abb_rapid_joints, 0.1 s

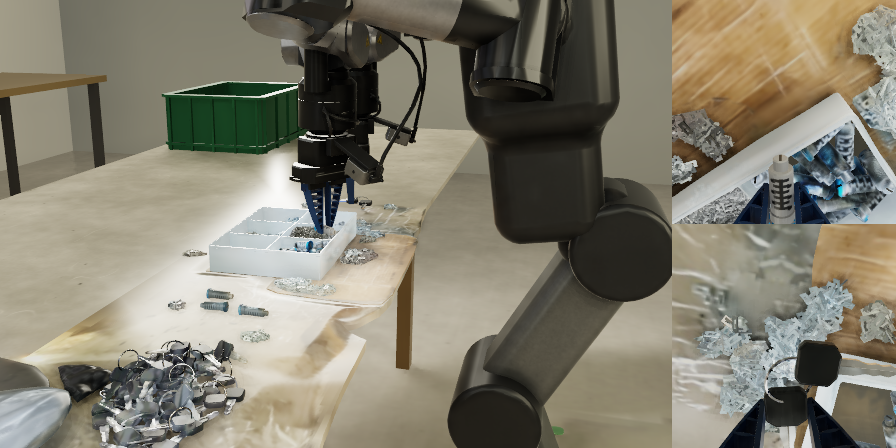R joints -88 -68 83 -121 92 -75 -29, 309 -155 68, 0 -1 -100, -26 97 0, 22. L joints -101 52 -90 -121 -88 -69 31, 290 72 76, 0 0 -100, 51 86 -1, 12. Camera -56 1169 401, 27 -92 -27, -96 -28 0
T_ROB_R: MoveAbsJ [-87.6,-67.9,83.1,-121.5,92.3,-75.2,-29.1], vmax, fine, tool0;
T_ROB_R: g_MoveTo 22.4;
T_ROB_L: MoveAbsJ [-101.2,52.3,-90.1,-120.7,-88.0,-69.0,30.7], vmax, fine, tool0;
T_ROB_L: g_MoveTo 12.4;

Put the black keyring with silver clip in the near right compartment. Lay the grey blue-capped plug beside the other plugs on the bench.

T_ROB_R: MoveAbsJ [-89.3,-60.7,82.9,-114.0,91.3,-76.4,-43.8], vmax, fine, tool0;
T_ROB_R: g_MoveTo 0.0;
T_ROB_L: MoveAbsJ [-98.5,63.0,-91.5,-122.1,-87.9,-68.0,40.4], vmax, fine, tool0;
T_ROB_L: g_MoveTo 0.0;
